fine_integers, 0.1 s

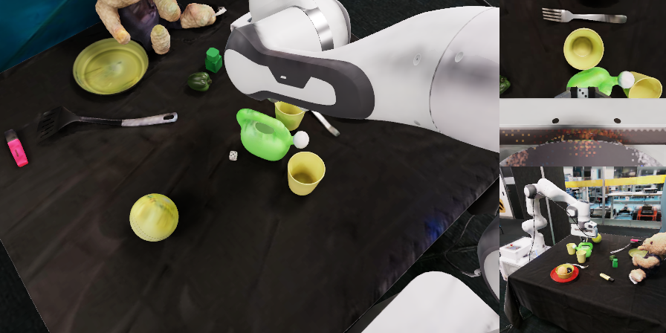R 576 -105 161, -4 -2 -100, -100 -3 4, 15. Camera 244 245 761, 35 -30 -89, -64 -77 1
57609,-10451,16115,22199,-21584,-232,1507

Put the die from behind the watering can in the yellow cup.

57345,-13487,15174,23554,-20564,7,968
